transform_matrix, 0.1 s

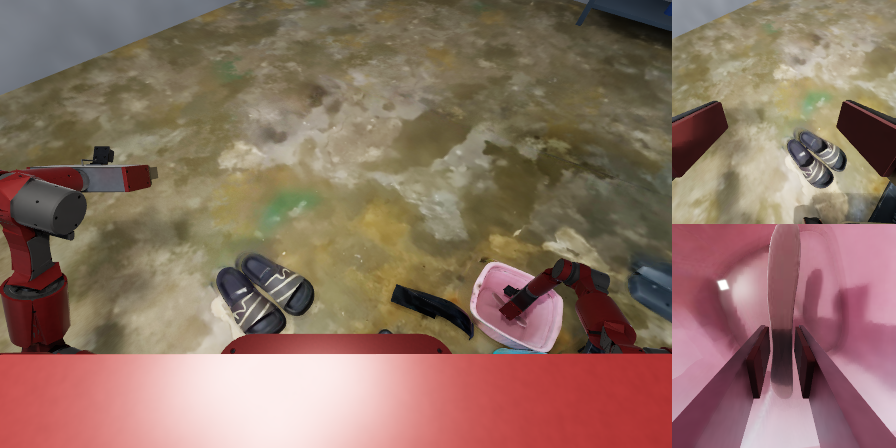R 450 -567 87, 0 1 -100, 59 -81 -1, 20. L 563 438 608, 74 4 -68, 3 -100 -2, 92. Base. Camera 95 1 1109, 56 0 -83, 0 -100 0
right matrix: 0.810 0.587 0.000 0.450 0.587 -0.810 0.008 -0.567 0.004 -0.007 -1.000 0.087; gripper: 0.020
left matrix: 0.676 0.026 0.736 0.563 0.000 -0.999 0.036 0.438 0.737 -0.025 -0.676 0.608; gripper: 0.092
base: 0.000 0.000 0.000

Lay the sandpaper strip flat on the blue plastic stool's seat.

right matrix: 0.795 0.607 0.006 0.447 0.607 -0.794 0.035 -0.563 0.026 -0.024 -0.999 0.099; gripper: 0.000
left matrix: 0.676 0.026 0.737 0.563 0.000 -0.999 0.036 0.438 0.737 -0.024 -0.675 0.608
